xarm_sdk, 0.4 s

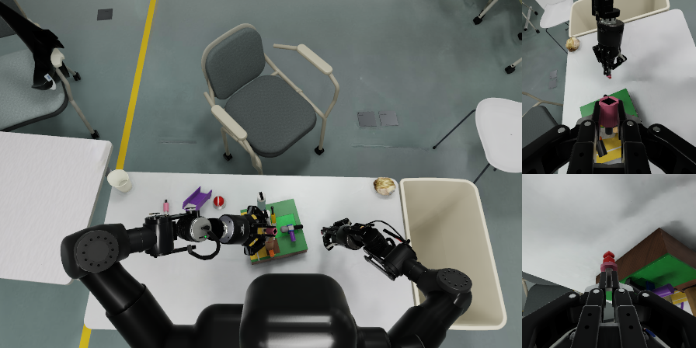R 383 -177 102, 35 43 -83, -78 63 0, 9. L 300 20 364, 20 -69 -70, -95 3 -30, 20. Camera 28 29 1372, 41 3 -91, 6 -100 0
right.set_servo_cartesian([382.8, -177.1, 101.9, 179.8, 33.5, -129.1])
right.set_gripper_position(86)
left.set_servo_cartesian([300.2, 19.9, 364.4, -157.0, -40.4, -107.0])
left.set_gripper_position(193)

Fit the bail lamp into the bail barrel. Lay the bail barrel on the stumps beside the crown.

right.set_servo_cartesian([374.0, -162.9, 148.8, 179.5, 39.4, -123.6])
right.set_gripper_position(0)
left.set_servo_cartesian([299.4, 19.4, 362.7, -157.3, -40.4, -106.9])
left.set_gripper_position(0)
